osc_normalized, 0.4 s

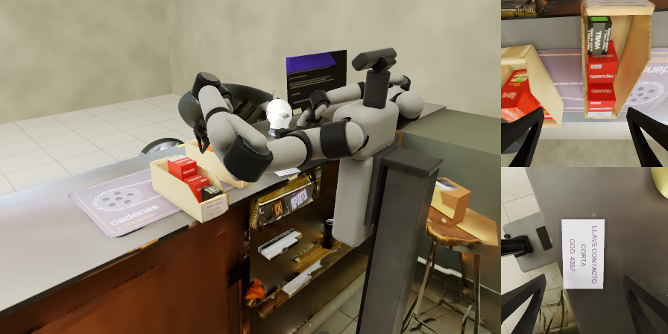R 363 -157 54, 13 32 -94, 94 -34 1, 86. L 371 240 213, 38 -4 -93, 9 100 -1, 89. Camera -430 939 615, 62 -67 -41, -73 -68 0

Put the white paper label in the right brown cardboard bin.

[-0.001, 0.002, 0.000, 0.000, 0.000, 0.000, -0.94, 0.000, 0.000, 0.000, 0.000, 0.000, 0.000, -0.99]
